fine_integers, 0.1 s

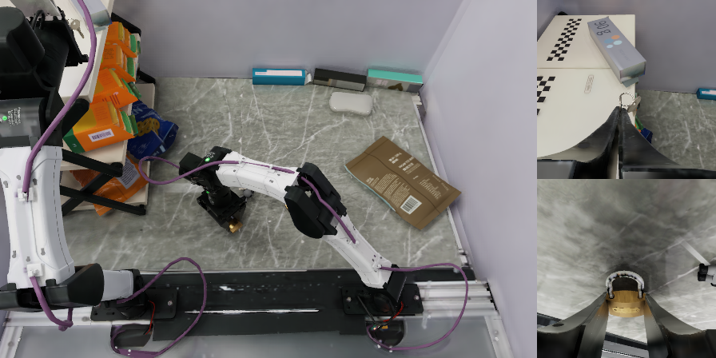R 217 78 18, -1 -2 -100, 67 -74 0, 37. L 357 343 521, 99 10 -3, 10 -100 -1, 1. Camera -202 26 943, 51 -5 -86, -3 -100 4
21671,7778,1759,29216,11210,-307,3658,35722,34321,52140,-22026,-980,-21323,129

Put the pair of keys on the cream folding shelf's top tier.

21976,7854,1256,29121,11082,-193,0,37393,38851,49869,-22281,-2362,-19855,0
